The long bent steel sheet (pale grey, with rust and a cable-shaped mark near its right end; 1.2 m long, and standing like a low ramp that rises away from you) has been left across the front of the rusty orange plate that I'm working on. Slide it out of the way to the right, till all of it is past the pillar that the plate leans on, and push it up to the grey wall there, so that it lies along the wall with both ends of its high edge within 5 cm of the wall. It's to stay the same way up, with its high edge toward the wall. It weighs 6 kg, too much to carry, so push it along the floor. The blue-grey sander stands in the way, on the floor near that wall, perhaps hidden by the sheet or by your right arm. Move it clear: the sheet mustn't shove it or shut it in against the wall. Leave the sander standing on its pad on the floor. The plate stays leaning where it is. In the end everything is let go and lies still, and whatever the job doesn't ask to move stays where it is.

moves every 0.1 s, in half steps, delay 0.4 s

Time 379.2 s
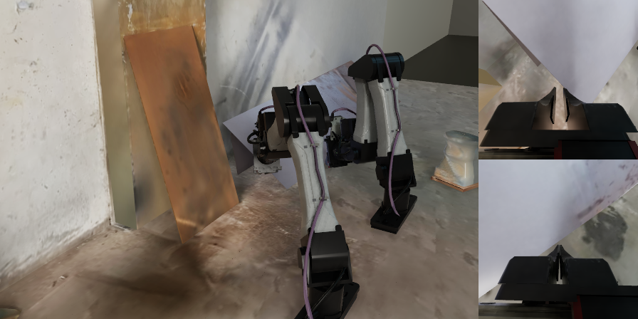C523 R562656619471534589595501531000 L510649580489552585599502512025

R500502497 L523438489524478502500
L517444492524474502500
L514438495528470500500
L494436497527470502500
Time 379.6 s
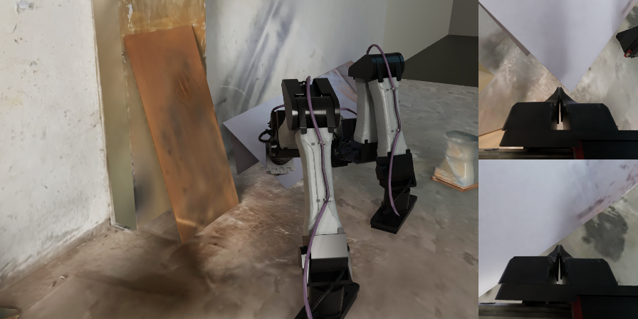C523 R562656619470534589595502531000 L523644572494550586600500507000

L494442506527474502500
L484450515527474502500
L477468522524474502500
L476490521518476502500
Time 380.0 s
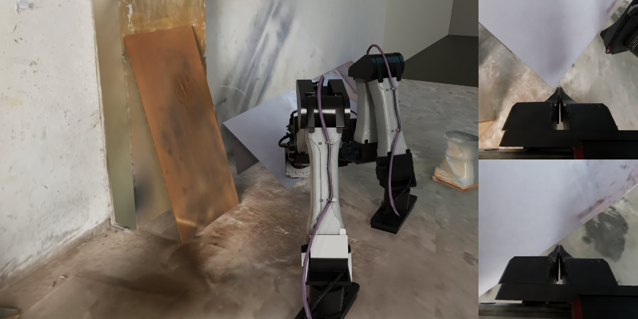C523 R562656619470534589595502532000 L535646570492548587600500509000

L471506522513478502500
L462496518511478500500
L459480523514480500500
L463468528517480500500
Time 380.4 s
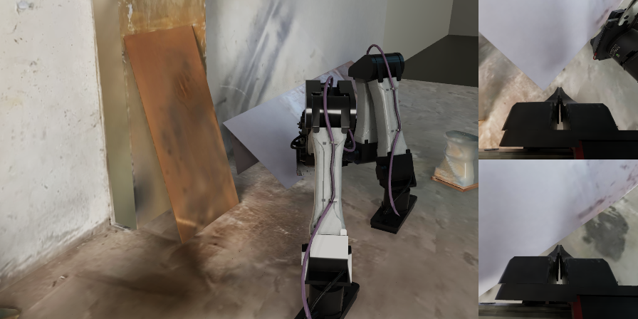C523 R562656619470534589595502532000 L540644572490542590599500511000

L464470529517482500500
L466478525516482502500
L466482522514482500500
L464480523514482500500
